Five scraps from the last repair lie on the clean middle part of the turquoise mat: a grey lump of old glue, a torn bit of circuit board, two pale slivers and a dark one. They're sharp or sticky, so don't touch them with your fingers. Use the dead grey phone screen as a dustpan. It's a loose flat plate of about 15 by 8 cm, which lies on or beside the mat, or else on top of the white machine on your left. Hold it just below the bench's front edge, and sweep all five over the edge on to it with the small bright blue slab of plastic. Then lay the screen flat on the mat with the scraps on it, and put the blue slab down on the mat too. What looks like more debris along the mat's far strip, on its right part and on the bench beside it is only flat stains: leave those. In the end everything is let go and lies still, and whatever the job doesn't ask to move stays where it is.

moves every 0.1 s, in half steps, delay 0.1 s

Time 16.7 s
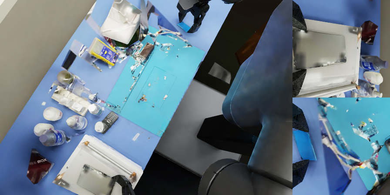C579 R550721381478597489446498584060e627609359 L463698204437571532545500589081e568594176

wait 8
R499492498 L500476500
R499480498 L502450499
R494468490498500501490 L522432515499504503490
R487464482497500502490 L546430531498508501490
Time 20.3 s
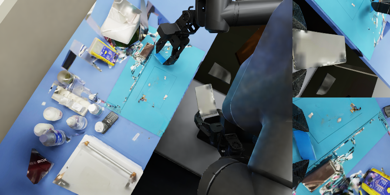C579 R518712336456586472456507590060e620619340 L570714280492572569599500511081e576597185

L500498507
L500498504
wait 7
Re501494530
Re499488558
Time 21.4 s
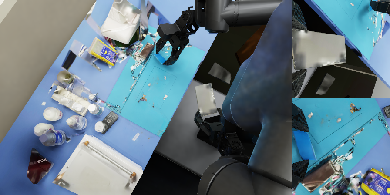C579 R517712335456585472457507590059e620618343 L570714281492571570599501511081e576597186

R502498508e497482574
R501496509e493480576
R501498509e488478574
R500498507e484476572
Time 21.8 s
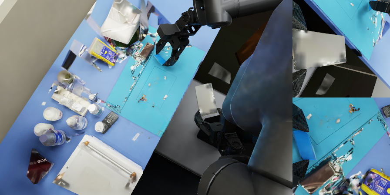C579 R518712335456585472457508590059e619616355 L570714281492571570599501511081e576597186

R501498509e480474569
R501498509e477472569
R501498509e474470566
R502500511e469470562
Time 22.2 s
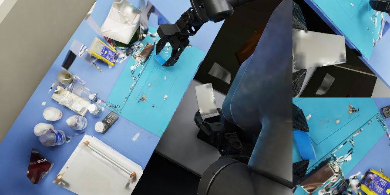C579 R518712335456585472457508590059e614610369 L570714281492571570599501511081e576597186

R500500512e465468560
R500500512e460466558
R497500511e456464556
R498500513e454464552
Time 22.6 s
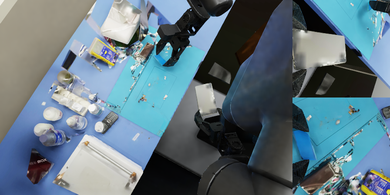C579 R518712334456585471457508590059e608605379 L570714281492571570599501511081e576597186

R496500514e451464547
R496500514e451464543
R496498514
R495498512
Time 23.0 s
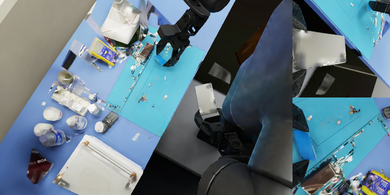C579 R518712335456585472456507589059e599599388 L570714281492571570599501511081e576597186

R497498506
hold
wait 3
R483502482498510501490 L500520500
R462506462498520501490 L500542500
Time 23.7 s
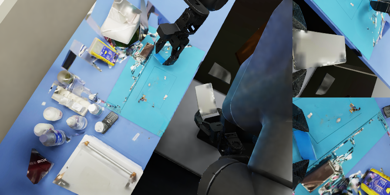C579 R516712336455586474459506591059e596600386 L570715281492571570599501510081e576599187

R434508425497530499490 L498564497
R414508404497538499490 L498572497
R403506390495540503490 L496574498e458556536
R407508392494542501490 L498574497e452556542
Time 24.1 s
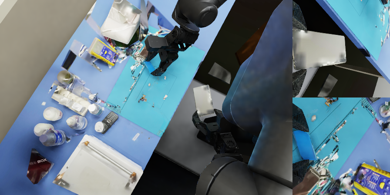C579 R501714322450585487484505599059e589611375 L570728281492571570599500512081e572607193

R431510413496532500490 L493558516500504500490
R449508432496524500490 L489544532
R481516467497512499490 L479520551
R498518485 L479506556
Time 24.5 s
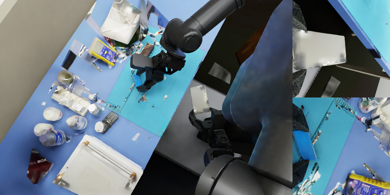C579 R490716309448585494501507600059e583620361 L568737287493571570600500510081e566615201

R512516500 L480498558
R515510498 L480496558e478516518
R521508500 L478494538e472514504
R523508503 L477492525
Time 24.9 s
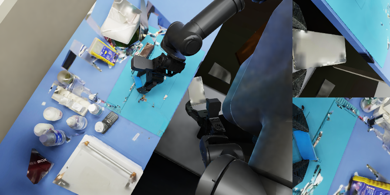C579 R492719310448585495502507600059e583620359 L565736296493571570599500511081e565618205

R527506503500504500490 L486496508
R533506504499506498490 L496500500
R537506504499506498490 L499504494
R537504508499506498490 L499504494e480506493
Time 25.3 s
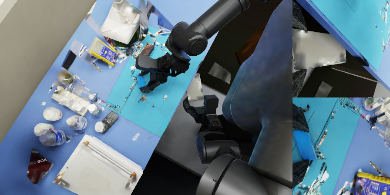C579 R496719311447585496505508600059e588620360 L563735299493570571600500510081e562618205

R537506508501506497490 L500504496e477506492
R535506508501508497490
R536504507499508498490
R536504507499506498490 L499502494
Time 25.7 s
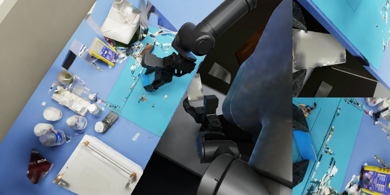C579 R501719313447585498509508599059e592620361 L563735299493570571600500510081e560619204

R536506507501506497490 L497502495
R535504508501508497490 Le484504496
R535504505499508498490 Le484504496
R537506504499508498490
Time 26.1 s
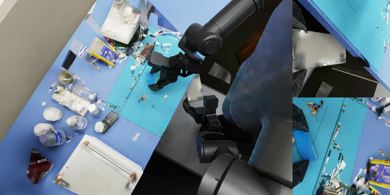C579 R506719314447585501514508599059e596619361 L563735298493571570599500510081e559619203

R535504505501508497490
R537504504501508497490
R537504504499508498490
R537506504499506498490
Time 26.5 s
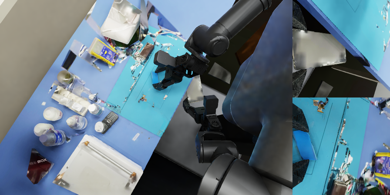C579 R512719315447585504521508597059e601619361 L563735299493571570600500510081e557620203

R524504502 Le487504498
R514504501 Le487504498
R509504499
R509504499
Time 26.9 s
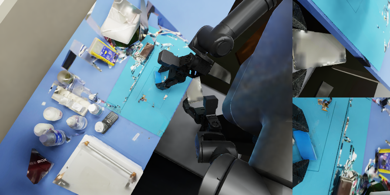C579 R515719315447585505522508597059e604618361 L562735298493571570600500510081e556620203

R507504500
R507504500
R507504500
R507504500
R507504500
R507504500
R517504502502504499490
R530504504502506499490
R536504502499506498490
R538504501
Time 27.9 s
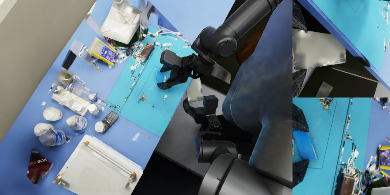C579 R518719316447585507525508596059e606618361 L563735298493571570600500510081e556620203

R535504501499504498490
R535504501501506497490
R536504498501506497490 Le486504499
R536504498499504498490 Le483504498
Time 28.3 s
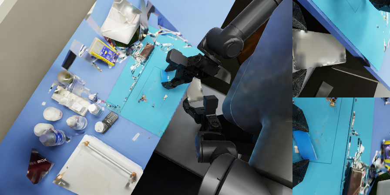C579 R523719317448585509529508595059e610617361 L562735298493571570599500511081e556620203

R536504498499504498490
R536502498500504500490
R537502497500504500490
R536504495499504498490
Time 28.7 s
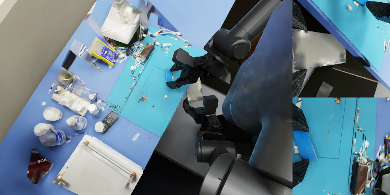C579 R529719317448585511532508594059e614616360 L562735298493571570600500510081e554620203

R536504495501504497490
R536502495
R538504494499502498490
R536502495
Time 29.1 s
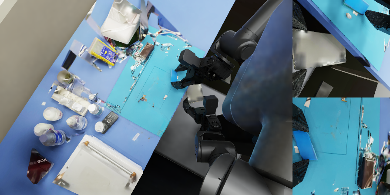C579 R534719317448585512535507593059e617614360 L562735298493571570600500510081e554620203

R535502493
R534502494499502498490 Le486504499
R534502494 Le486504499
R534502494
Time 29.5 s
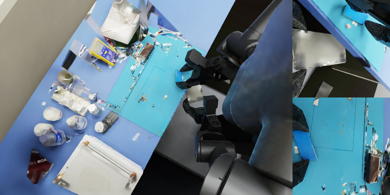C579 R540719317449585513536508593059e620613360 L562735298493571570599500510081e553621203

R534502494499502498490
R534502494
R534502494
R532502495500502500490
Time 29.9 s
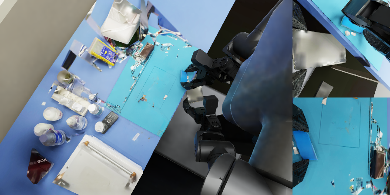C579 R546719316449585513538508592059e623611360 L562735298493571570600500510081e552621203

R532502495
R534502494
R532502495
R532502495
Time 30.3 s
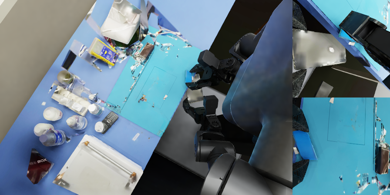C579 R552719316449585514539508592059e626610360 L562735298493571570600500510081e552621203

R522486494
R511470496
R500474496 Le488502500
R496490498 Le488502500
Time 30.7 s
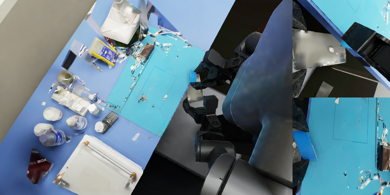C579 R555716316450585514538507592059e628608361 L562735298493571570599500511081e552621203

R498498497
R497498495
R498498497
R496496498
R495496496
R495498496
R495498496
R495496496
R495496496
R496498498
R495498496
R495496496
R495496496
R495498496
R495498496
R495496496
R495496496
R495498496
R495498496
R495496496
R495496496
R495498496
R495498496
R475496485498492501490 L498500492
R456496472498484501490 L494500485
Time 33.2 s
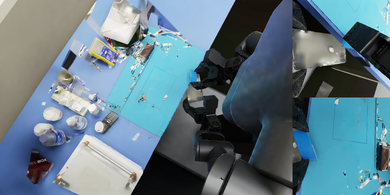C579 R555717315451586513536506593059e626609362 L562735298493571570600500510081e550621202

R416492459498476504490 L490500478
R396492445498468504490 L490500478
R377488435499462505490 L489500474
R372486431499460505490 L488500472
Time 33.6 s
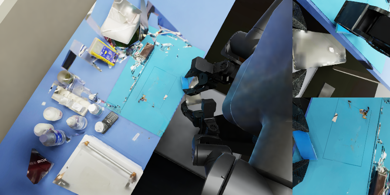C579 R543717307450587503518507598059e618613362 L560735294493571570600501510081e549620200

R372486424496458505490 L488500472
R376488422496456505490 L488500475500502500490
R381488419499454505490 L491500480
R387488413499454505490 L493500483
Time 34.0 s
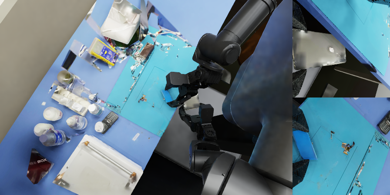C579 R520717289453587483482509598059e596620359 L557735289493571570600501509081e547619196

R397488414499458505490 L495498487
R406488422499462505490 L496498486
R430492443499472503490 L499500491
R447498461499480503490
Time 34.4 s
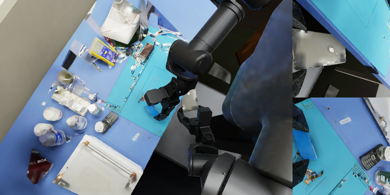C579 R506716275458586471459510591059e579622354 L556735287493571570600501509081e546618195

R474506483499490503490
R491510496
R502510503
R506506506
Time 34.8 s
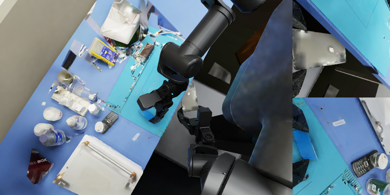C579 R501718273459586469453510588059e572622352 L556735287493571570600501509081e546618195

R510504510
R514504513
R517502518
R522502522500502500490
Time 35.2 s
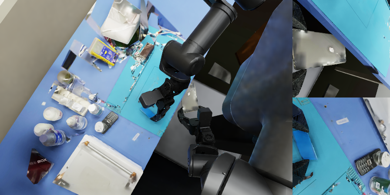C579 R503719276458585468453510588059e575621354 L556735287493571570600501509081e546618195

R526502529500504500490
R530502531500506500490
R530502536500508500490
R530502536500510500490
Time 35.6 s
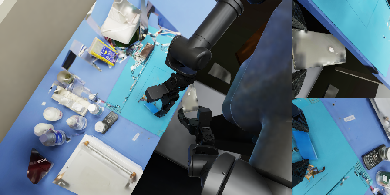C579 R509719282457585470457510590058e581620358 L556735287493571570600501509081e546618195

R533502536502512499490
R534502535502514499490
R533502534500518500490
R533502534499520498490
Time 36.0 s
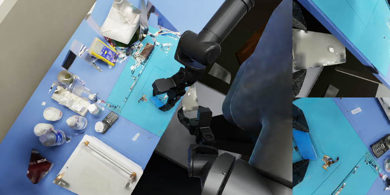C579 R514719288454585474465509593058e587620362 L556735287493571570600501509081e546618195

R537502532499524498490
R537502532500526500490
R543502526499528498490
R542502524499528498490
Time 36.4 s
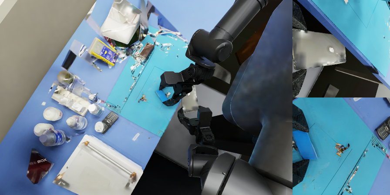C579 R520719295450585483482509598058e597619363 L556735287493571570600501509081e546618195

R544502523499528498490
R545502522499530498490
R547502517499532498490
R547502514499534498490
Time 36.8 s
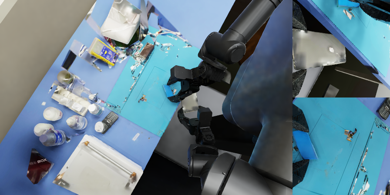C579 R527719300448585494503509600058e607618361 L556735287493571570600501509081e546618195

R548500511499534498490
R547502510499534498490
R541500504498528501490
R538500498498522501490
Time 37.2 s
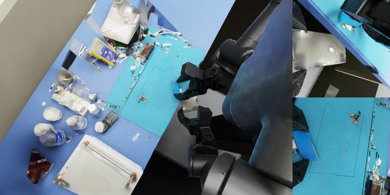C579 R536719303448585506527509596058e615617356 L556735287493571570600501509081e546618195

R537500500499518498490
R536500498499516498490
R536500498498508501490
R535500496
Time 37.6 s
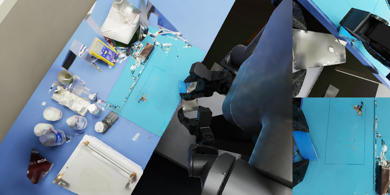C579 R544719304450586512538510592058e621616353 L556735287493571570600501509081e546618195

R522484499
R510468497
R497474495
R497490495
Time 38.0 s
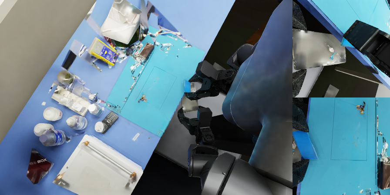C579 R548716304450586512539510592058e623614354 L556735287493571570600501509081e546618195

R498496497
R496496498
R496496498
R496496498
R496496498
R496496498
R497498499
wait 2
R462496494500494500490 L501500502
R426492488500488500490 L502500503
R374484483500482504490 L503500505
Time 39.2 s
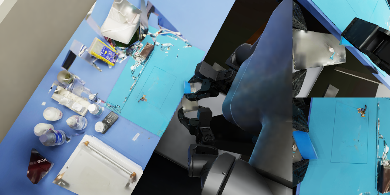C579 R545716302451587510535509593058e621615354 L556735287493571570600500509081e547618195

R350484481500478504490 L502500503
R336482477499474505490 L502500503
R335484475499474505490
R340492471500472504490 L503500505
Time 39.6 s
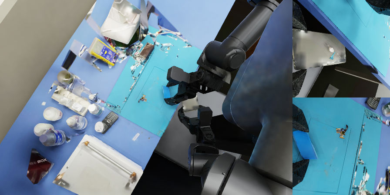C579 R517714296450587499516510598058e601621353 L556735287493571570600500509081e547619195

R342494462500470504490 L503500505
R347496459500472504490 L503500505
R356496459500474504490
R396502468499480503490 L501500502
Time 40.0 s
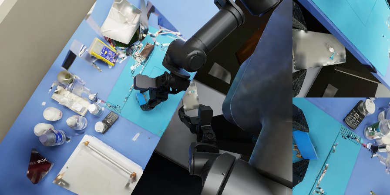C579 R489715287451586488495511599058e578623349 L557735288493571570600500509081e547619196

R429506481499486503490 L502500503
R474516494500492500490
R494516501
R505512504
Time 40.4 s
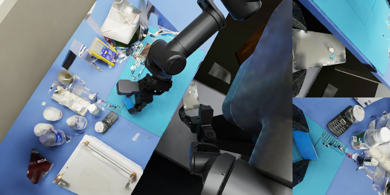C579 R481718286451586485488511599058e568622346 L557735289493571570600500509081e547619196

R509508504
R516508507
R521508509e507496519
R526504513500508500490e516500519
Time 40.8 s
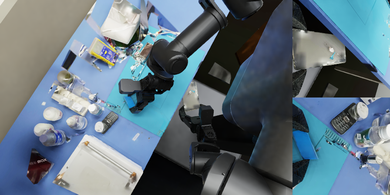C579 R483719287450585485489511599058e570622347 L558735289493571570600500509081e547619196

R531504521502512499490
R540504521502516499490
R544504521500520500490
R548504519497522499490
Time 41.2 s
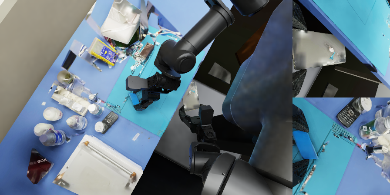C579 R489719291448585491500510599058e576623350 L557735289493571570600500509081e547619196

R550504522499522498490
R550504519499518498490
R553504516499516498490
R553504516499514498490
